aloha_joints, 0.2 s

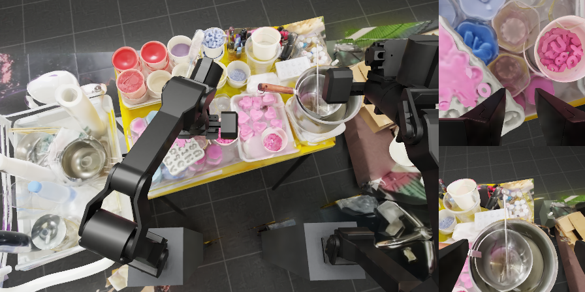R joints 0 69 74 -45 -1 0, 346 -231 290, 76 0 -65, 0 -100 0, 86. L joints -24 96 75 -64 0 -20, 292 103 110, 8 -4 -100, -6 -100 3, 24. Camera 34 59 820, 30 0 -95, -3 -100 -1
[-0.412, 1.676, 1.306, -1.109, -0.001, -0.355, 0.28, -0.009, 1.197, 1.283, -0.792, -0.013, -0.004, 1.00]

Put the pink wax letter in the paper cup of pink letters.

[-0.314, 1.740, 1.369, -1.223, 0.006, -0.426, 0.28, -0.009, 1.197, 1.283, -0.792, -0.013, -0.004, 1.00]
